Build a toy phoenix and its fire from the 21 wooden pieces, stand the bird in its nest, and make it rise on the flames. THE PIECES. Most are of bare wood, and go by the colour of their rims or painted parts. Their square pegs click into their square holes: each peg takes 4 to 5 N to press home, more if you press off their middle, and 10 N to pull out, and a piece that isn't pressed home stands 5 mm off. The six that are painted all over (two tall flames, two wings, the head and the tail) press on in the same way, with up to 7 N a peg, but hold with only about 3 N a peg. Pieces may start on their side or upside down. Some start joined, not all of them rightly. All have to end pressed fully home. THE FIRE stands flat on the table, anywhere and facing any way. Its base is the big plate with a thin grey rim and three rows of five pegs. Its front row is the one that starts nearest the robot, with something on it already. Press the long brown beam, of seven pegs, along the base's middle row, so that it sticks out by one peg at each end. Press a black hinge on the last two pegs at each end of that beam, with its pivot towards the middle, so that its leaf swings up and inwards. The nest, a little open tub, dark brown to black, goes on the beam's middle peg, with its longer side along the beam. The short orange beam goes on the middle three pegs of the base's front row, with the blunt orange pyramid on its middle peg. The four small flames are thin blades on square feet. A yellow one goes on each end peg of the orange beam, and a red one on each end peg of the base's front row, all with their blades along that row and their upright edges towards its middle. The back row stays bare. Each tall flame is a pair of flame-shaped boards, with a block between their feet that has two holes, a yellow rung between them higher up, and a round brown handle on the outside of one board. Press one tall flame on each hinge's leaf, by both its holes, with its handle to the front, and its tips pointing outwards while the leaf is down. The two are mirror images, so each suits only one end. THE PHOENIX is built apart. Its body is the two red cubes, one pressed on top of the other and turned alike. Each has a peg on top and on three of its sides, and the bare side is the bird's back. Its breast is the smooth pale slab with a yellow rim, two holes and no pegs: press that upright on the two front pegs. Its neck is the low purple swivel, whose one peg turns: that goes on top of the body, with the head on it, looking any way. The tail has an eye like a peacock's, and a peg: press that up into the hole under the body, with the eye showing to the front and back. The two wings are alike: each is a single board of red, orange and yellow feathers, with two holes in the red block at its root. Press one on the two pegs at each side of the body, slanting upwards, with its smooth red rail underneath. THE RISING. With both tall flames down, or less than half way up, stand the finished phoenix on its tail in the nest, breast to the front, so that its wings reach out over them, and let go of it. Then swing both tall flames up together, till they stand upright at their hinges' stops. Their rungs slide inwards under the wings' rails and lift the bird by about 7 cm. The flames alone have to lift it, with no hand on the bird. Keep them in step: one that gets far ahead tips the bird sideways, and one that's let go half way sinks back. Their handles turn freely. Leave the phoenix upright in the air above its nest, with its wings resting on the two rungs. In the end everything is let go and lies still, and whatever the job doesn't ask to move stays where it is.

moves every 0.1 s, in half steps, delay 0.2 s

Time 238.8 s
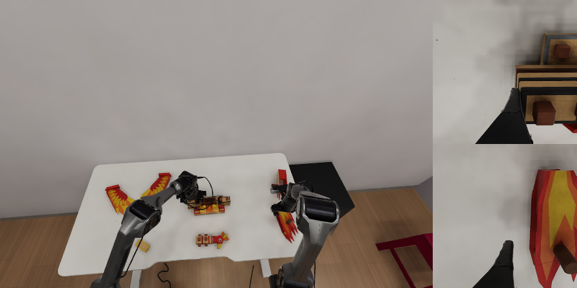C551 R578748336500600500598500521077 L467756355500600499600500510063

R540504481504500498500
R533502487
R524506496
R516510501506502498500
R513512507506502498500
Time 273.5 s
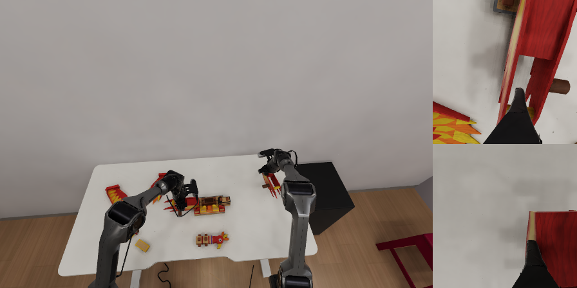C551 R565743391494597524594497534041 L451745347497600497532498405057

R445472486502468500490 L440490475504474504500
R443472483502468500490 L436494471504472504500
R447474484500468500490 L440494471502472504500
R447476482500468498490 L440496467502472504500
R445476480500466498490 L441498463502472504500
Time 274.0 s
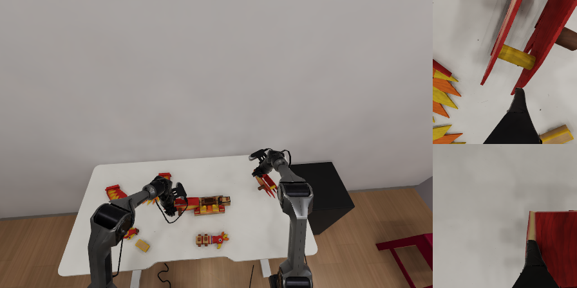C551 R553740387489597522584497554041 L437747339493600494552499415057

R447476480502468500490 L443498461502472504500
R447476480502468500490 L445500458502472504500
R448476478502468500490 L446502454500472504500
R450476478502468500490 L448504452500474504500
R450478476500468500490 L450506450500474504500
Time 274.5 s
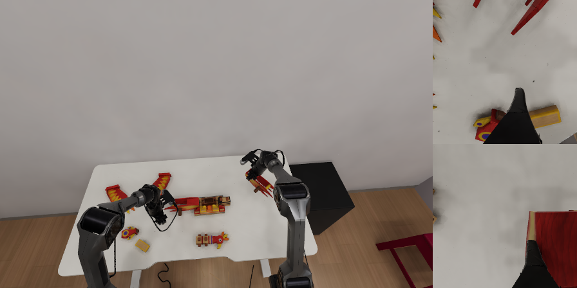C551 R543739383485597519570497571041 L425749328490599490570500428057

R450478474500468500490 L452508446498474506500
R450478474502468500490 L452508444498472506500
R448478470502464500490 L456516442494474506500
R444478467502462500490 L460522443492476505500
R452480472500468502490 L469520455492482505500
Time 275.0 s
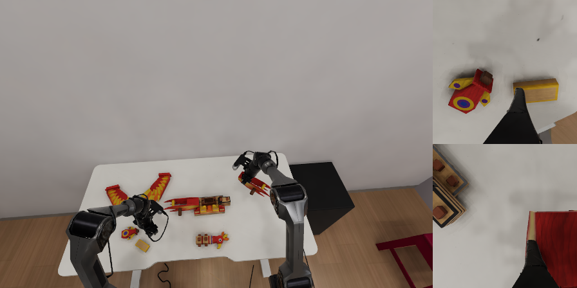C551 R533737378482597516553496585041 L414753315489598483583500445057

R449480466500464502490 L478530470494490504500
R443480459500460502490 L485542483494496502500
R438480451502454502490 L493532493
R434480449502452502490 L498514500
R436484447500450502490 L500500504
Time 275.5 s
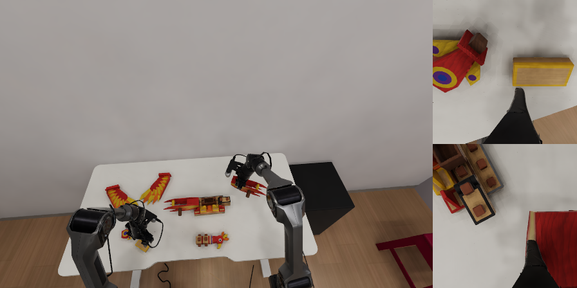C551 R522735371478597510529497596041 L410760307488597477589500454057

R440486447500452502490 L500496506
R459488463500466502490 L500496504
R468496467498472502490 L500496504
R474504472496476502490 L500498504
R474508472496478502490 L500498504
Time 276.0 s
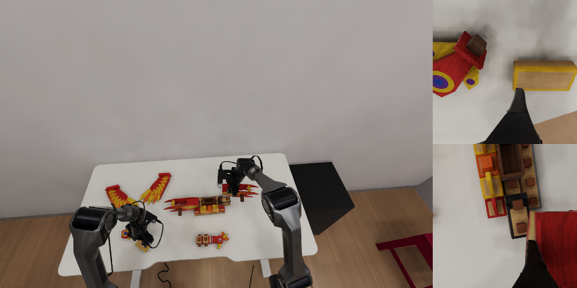C551 R511735362475597503501497600041 L410761307488597477589500454057

R478508474496482502490 L500498504
R485514483496488502490 L500498504
R493516491496494502490 L500498504
R496516496 L500498504
R498516498 L500498504
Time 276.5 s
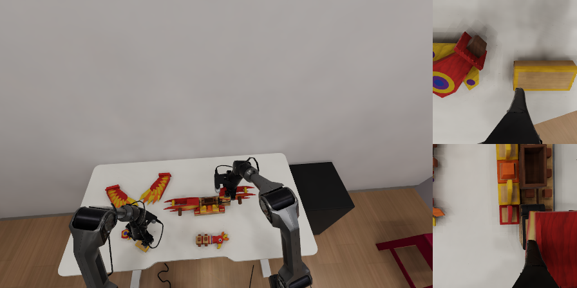C551 R508737358474597499491499600041 L410761307488597477588499453057

R498514500
R498514502
R498510504
R498504504
hold
